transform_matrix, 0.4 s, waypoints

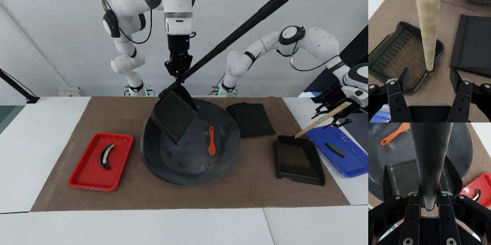R 517 -33 456, 25 4 -97, 73 -66 16, 21. L 563 732 216, 24 -63 -74, -92 -39 3, 67. Camera 977 -40 803, -58 4 -81, 3 100 3
right matrix: 0.633 0.734 0.248 0.517 0.751 -0.660 0.037 -0.033 0.190 0.163 -0.968 0.456; gripper: 0.021
left matrix: 0.308 -0.921 0.238 0.563 -0.677 -0.388 -0.626 0.732 0.669 0.032 -0.743 0.216; gripper: 0.067

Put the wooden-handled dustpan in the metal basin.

right matrix: 0.632 0.734 0.248 0.517 0.751 -0.659 0.037 -0.033 0.191 0.163 -0.968 0.456; gripper: 0.000
left matrix: 0.309 -0.920 0.242 0.565 -0.675 -0.391 -0.626 0.733 0.670 0.030 -0.742 0.213
